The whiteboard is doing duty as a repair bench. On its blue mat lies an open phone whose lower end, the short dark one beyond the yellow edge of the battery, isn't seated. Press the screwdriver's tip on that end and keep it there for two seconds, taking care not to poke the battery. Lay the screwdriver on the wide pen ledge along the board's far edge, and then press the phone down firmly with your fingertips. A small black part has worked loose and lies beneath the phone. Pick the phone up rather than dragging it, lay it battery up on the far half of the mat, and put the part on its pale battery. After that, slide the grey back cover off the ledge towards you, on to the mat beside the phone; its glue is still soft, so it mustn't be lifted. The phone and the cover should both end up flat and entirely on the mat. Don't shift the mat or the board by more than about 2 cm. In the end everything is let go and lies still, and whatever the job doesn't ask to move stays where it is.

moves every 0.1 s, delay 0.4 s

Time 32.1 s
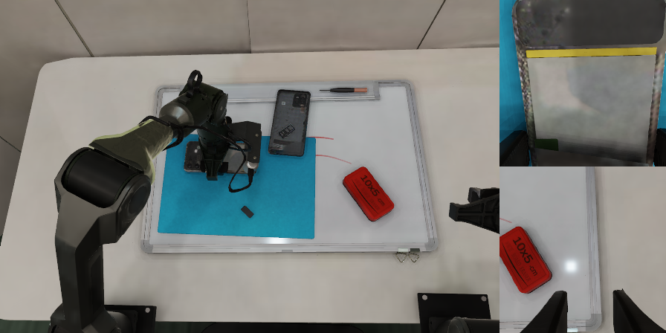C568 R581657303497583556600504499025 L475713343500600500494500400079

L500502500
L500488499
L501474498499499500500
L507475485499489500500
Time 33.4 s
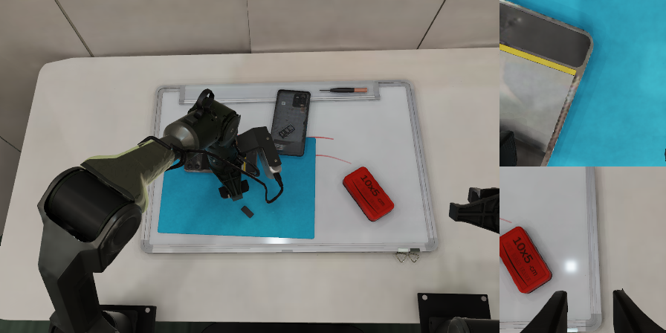C568 R581657303497583556600504499025 L481707328499600499536499407088

L509501483500486499500
L505501492500493499500
L502500497
L502500497
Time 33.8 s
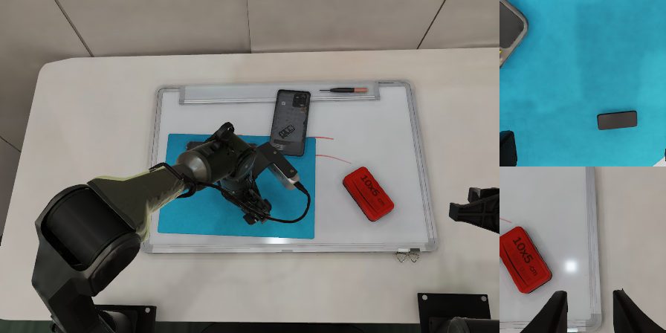C568 R581657303497583556600504499025 L487708315499600499566500425088

L502500497
L502500497
L501500498
hold
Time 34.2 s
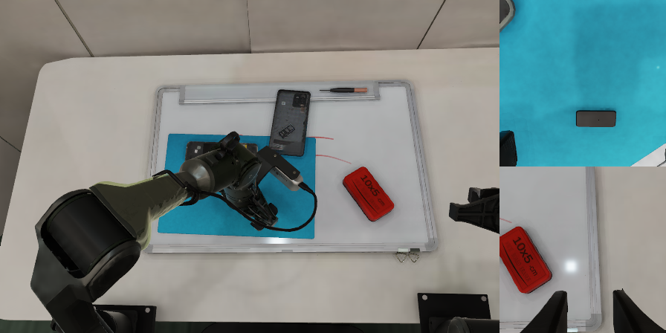C568 R581657303497583556600504499025 L488708313499600499572500431088

hold
hold
hold
L501503500500501500460
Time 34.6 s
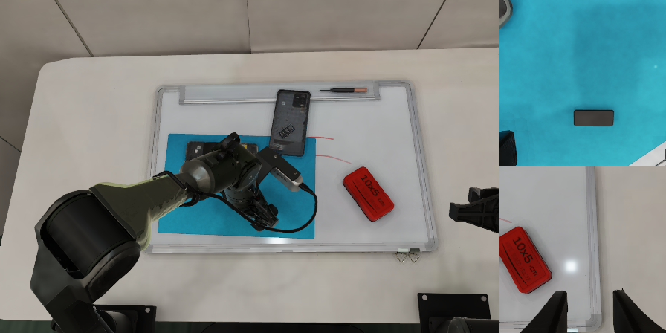C568 R581657303497583556600504499025 L489708312499600500572500431088

L501506500500501500460
L501507500500501500467
L500509500500501500486
L500511500
L500511499
